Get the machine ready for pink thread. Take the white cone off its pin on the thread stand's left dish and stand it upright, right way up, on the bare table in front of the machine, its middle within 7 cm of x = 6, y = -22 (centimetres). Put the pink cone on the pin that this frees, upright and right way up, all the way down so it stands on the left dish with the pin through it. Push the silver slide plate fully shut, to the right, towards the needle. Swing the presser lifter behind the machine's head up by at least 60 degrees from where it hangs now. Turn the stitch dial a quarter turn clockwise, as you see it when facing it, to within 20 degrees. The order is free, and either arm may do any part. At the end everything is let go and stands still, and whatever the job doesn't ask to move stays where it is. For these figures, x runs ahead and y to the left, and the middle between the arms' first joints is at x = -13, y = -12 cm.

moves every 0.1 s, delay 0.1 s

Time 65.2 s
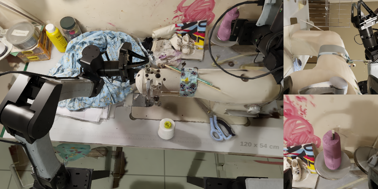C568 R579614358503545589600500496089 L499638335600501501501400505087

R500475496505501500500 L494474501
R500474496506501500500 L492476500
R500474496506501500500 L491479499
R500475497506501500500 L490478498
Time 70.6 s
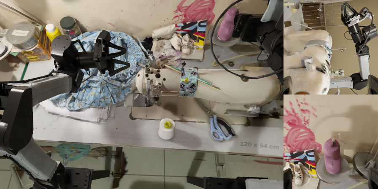C568 R578608357504540591600500495089 L480628335600499501499400499087

L494505497494501501500
L498502497496501501500
L500501498
hold
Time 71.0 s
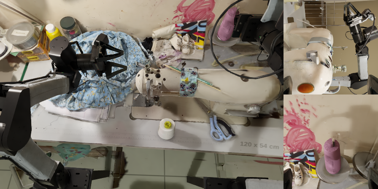C568 R578608357504540591600500495089 L479628335600500500500400503087

L500502500
hold
hold
hold
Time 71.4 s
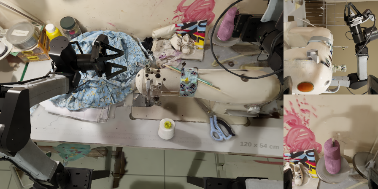C568 R578608357504540591600500495089 L479628335600500500500400504087

hold
hold
hold
hold
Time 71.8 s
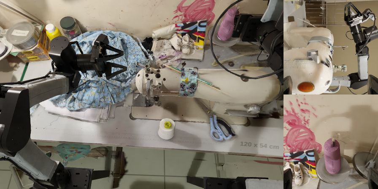C568 R578608357504540591600500495089 L479628335600500500500400503087

hold
hold
hold
hold
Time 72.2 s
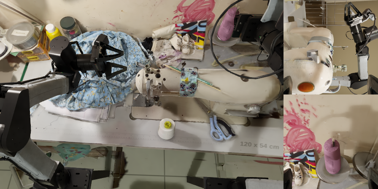C568 R578608357504540591600500495089 L479628335600500500500400503087

hold
hold
hold
hold
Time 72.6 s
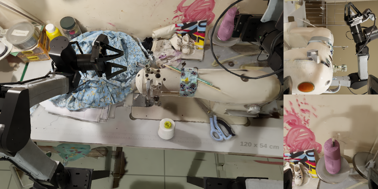C568 R578608357504541591600500495089 L479628335600500500500400503087

done
